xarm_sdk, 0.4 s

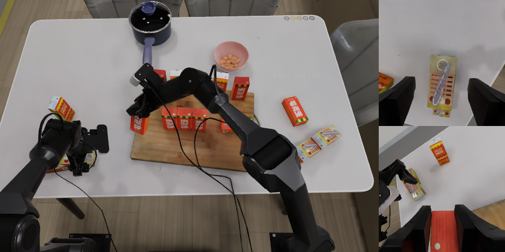R 385 157 170, 3 78 -62, 86 -33 -38, 29. L 270 324 88, 13 17 -98, -98 -13 -15, 71. Camera -9 -1 863, 43 0 -90, -1 -100 0
right.set_servo_cartesian([385.2, 157.2, 169.7, -148.8, -43.5, 46.2])
right.set_gripper_position(302)
left.set_servo_cartesian([269.8, 323.6, 88.0, -171.3, 8.9, -81.3])
left.set_gripper_position(754)

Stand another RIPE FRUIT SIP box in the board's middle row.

right.set_servo_cartesian([409.1, 156.1, 167.4, -193.8, -48.6, 95.0])
right.set_gripper_position(238)
left.set_servo_cartesian([272.7, 317.3, 88.5, -169.8, 6.5, -80.7])
left.set_gripper_position(764)
